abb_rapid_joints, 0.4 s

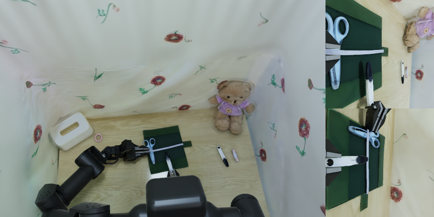R joints 33 -18 41 -110 -1 0 -36, 241 -26 41, 90 15 -40, 16 -99 1, 15. L joints -20 49 -56 -85 25 -10 -40, 359 96 28, 13 -87 -47, -99 -15 0, 10. Camera 9 30 1366, 40 -2 -92, -5 -100 0
T_ROB_R: MoveAbsJ [33.2,-17.7,41.3,-109.7,-0.8,-0.4,-35.9], vmax, fine, tool0;
T_ROB_R: g_MoveTo 14.8;
T_ROB_L: MoveAbsJ [-19.9,48.8,-56.3,-84.8,25.1,-10.1,-40.1], vmax, fine, tool0;
T_ROB_L: g_MoveTo 9.8;

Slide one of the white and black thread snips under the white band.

T_ROB_R: MoveAbsJ [29.7,-12.3,45.3,-101.4,0.8,-2.3,-38.9], vmax, fine, tool0;
T_ROB_R: g_MoveTo 0.0;
T_ROB_L: MoveAbsJ [-19.9,50.2,-56.1,-87.6,25.9,-8.6,-39.7], vmax, fine, tool0;
T_ROB_L: g_MoveTo 0.0;
